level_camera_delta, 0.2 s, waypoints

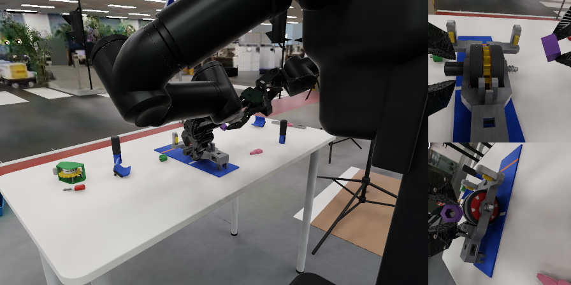R 40 279 964, -73 55 -40, 63 32 -70, 27. L -83 344 888, -27 66 70, 46 73 -51, 33. Camera 403, 0 34 94, 100 0 0

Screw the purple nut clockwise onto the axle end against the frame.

R500500500500500500473 L498502504500500500501
